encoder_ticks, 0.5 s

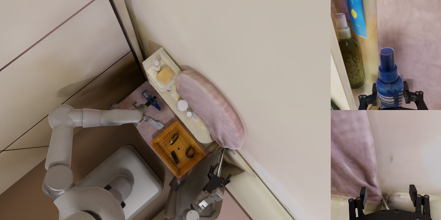R joints 10 7 4 -118 7 53 10, 565 -220 327, 95 16 -26, 16 -99 -2, 71. L joints -56 47 81 -86 13 44 -39, 535 293 58, 51 15 -85, -85 -3 -52, 41. Camera 463 77 1577, 7 8 -99, 77 -64 0
2166,2129,2092,708,2132,2653,2158,71,1414,2581,2969,1075,2192,2553,1603,41

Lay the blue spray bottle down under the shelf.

2166,2129,2092,708,2132,2653,2158,71,1431,2529,2971,1160,2231,2518,1598,53
